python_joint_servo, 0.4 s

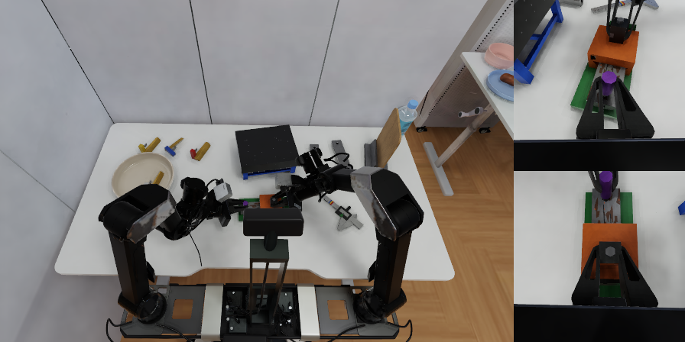R joints 30 112 -64 14 43 -54, 280 -42 60, -4 77 -64, 100 5 0, 22. L joints -29 108 -21 -62 -39 17, 269 55 56, 28 -89 -36, -95 -31 2, 16. Camera -133 22 853, 56 -1 -83, 0 -100 1
right.servo_j([0.517, 1.954, -1.117, 0.242, 0.753, -0.939])
right.gripper.move(0.022)
left.servo_j([-0.512, 1.892, -0.367, -1.078, -0.686, 0.301])
left.gripper.move(0.016)

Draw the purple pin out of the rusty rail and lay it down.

right.gripper.move(0.000)
left.servo_j([-0.473, 1.618, -0.674, -0.291, -0.676, 0.529])
left.gripper.move(0.000)
